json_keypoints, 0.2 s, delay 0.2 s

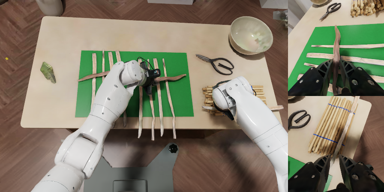R 437 -380 80, 17 -30 -94, -90 -44 -2, 22. L 563 -95 36, 31 -52 -79, -94 -25 -21, 15. Camera 150 11 890, 36 -7 -93, 3 -100 8
{"right": {"points": [416.6, -343.9, 192.3, 455.4, -370.7, 80.0, 417.8, -389.3, 79.3]}, "left": {"points": [525.3, -32.9, 131.2, 546.3, -99.9, 32.3, 579.7, -90.9, 39.6]}}

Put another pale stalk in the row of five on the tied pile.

{"right": {"points": [397.0, -299.1, 189.6, 447.0, -309.7, 79.0, 420.6, -341.7, 77.9]}, "left": {"points": [525.2, -33.1, 131.3, 553.5, -98.0, 33.9, 572.4, -93.0, 38.1]}}
